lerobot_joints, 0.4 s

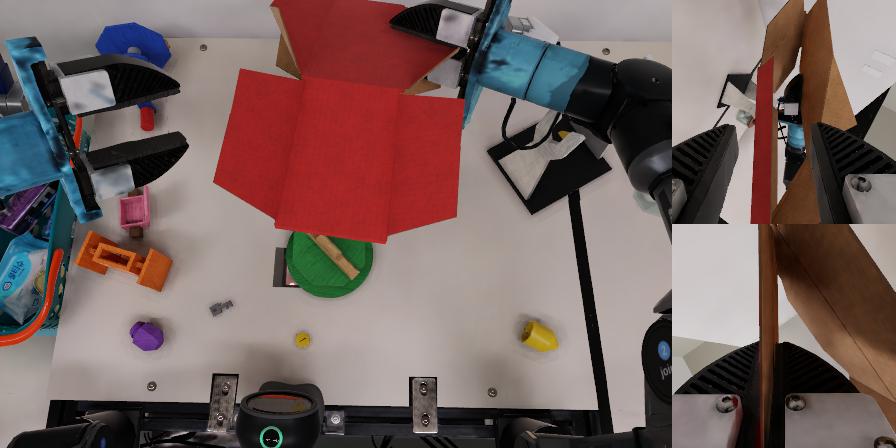R joints -4 104 -76 90 61 10, 463 -96 254, 49 85 -20, -52 11 -85, 3. L joints 8 73 -64 -68 66 -28, 326 131 307, 51 -78 -37, 51 -7 86, 47. Camera 110 -32 700, 27 1 -96, 1 -100 -1
{"right_j1.pos": -4.2, "right_j2.pos": 104.1, "right_j3.pos": -75.5, "right_j4.pos": 90.3, "right_j5.pos": 61.3, "right_j6.pos": 9.9, "right_grip.pos": 3, "left_j1.pos": 7.6, "left_j2.pos": 73.2, "left_j3.pos": -63.9, "left_j4.pos": -68.0, "left_j5.pos": 65.6, "left_j6.pos": -27.6, "left_grip.pos": 51}

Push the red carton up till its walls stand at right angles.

{"right_j1.pos": -4.6, "right_j2.pos": 104.4, "right_j3.pos": -75.8, "right_j4.pos": 91.8, "right_j5.pos": 63.0, "right_j6.pos": 10.2, "right_grip.pos": 0, "left_j1.pos": 7.6, "left_j2.pos": 73.2, "left_j3.pos": -63.9, "left_j4.pos": -68.0, "left_j5.pos": 65.6, "left_j6.pos": -27.6, "left_grip.pos": 51}
